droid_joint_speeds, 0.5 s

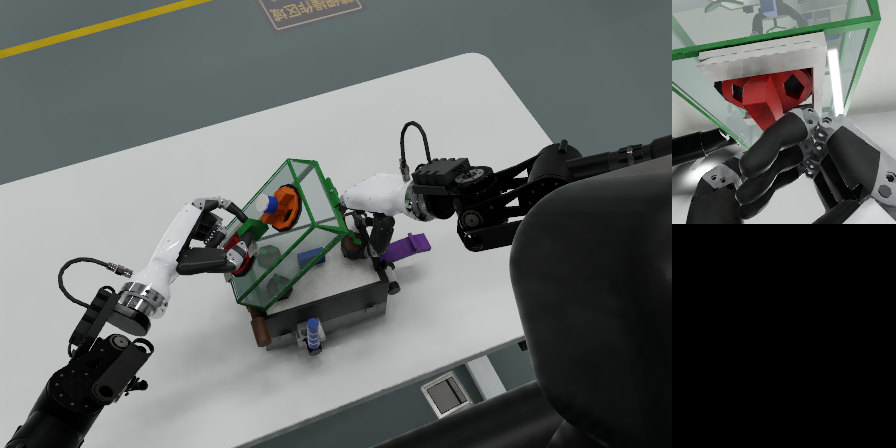R joints 83 -25 -16 86 -59 1 -30, 454 -62 125, -11 65 -75, 98 18 1, 36, tips -68 111 187, -75 170 205, -73 119 151, -92 124 140, -112 129 130. L joints -54 36 -3 -70 34 7 -31, 467 86 238, -12 -99 4, 98 -11 16, 12, tips 49 119 184, 52 169 194, 53 126 143, 74 131 135, 94 134 126. Camera -26 173 968, 51 -22 -83, -39 -92 0

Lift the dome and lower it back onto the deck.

[-0.01, 0.03, -0.06, -0.03, 0.01, -0.06, 0.03, 1.00, 0.000, 0.000, 0.000, 0.000, 0.000, 0.000, 0.000, 0.000, 0.000, 0.000, 0.000, 0.000, 0.000, 0.000, 0.000, 0.00, 0.00, 0.00, 0.00, 0.00, 0.00, 0.00, 1.00, 0.000, 0.000, 0.000, 0.000, 0.000, 0.000, 0.000, 0.000, 0.000, 0.000, 0.000, 0.000, 0.000, 0.000, 0.000]
